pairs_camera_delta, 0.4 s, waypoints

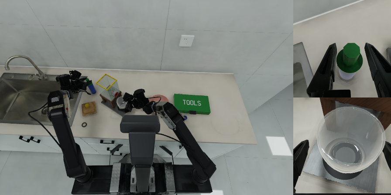R -165 41 1048, -85 -1 52, 31 -82 48, 96. L -410 -121 1046, 42 -46 78, 89 40 -24, 40. Camera 981, 1 -52 -85

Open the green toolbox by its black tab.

R: position x=+48 y=-6 z=-33 rotation rx=+0.5 ry=-0.2 rz=+0.5 grip=-4 | L: position x=+0 y=+0 z=+0 grip=+1
